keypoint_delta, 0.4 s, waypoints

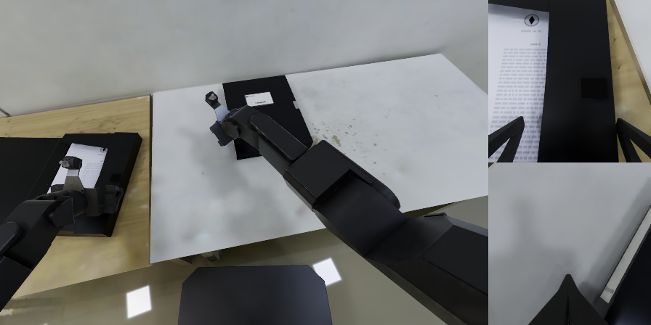R -84 544 435, -46 77 45, 70 0 72, 0. L -389 539 226, 1 79 61, 100 1 -2, 99. Base. Camera 575, -1 86 50, 100 1 0

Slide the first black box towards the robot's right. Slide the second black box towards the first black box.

R536500519514501515517500511 L502512501462498503542499504 B500500499
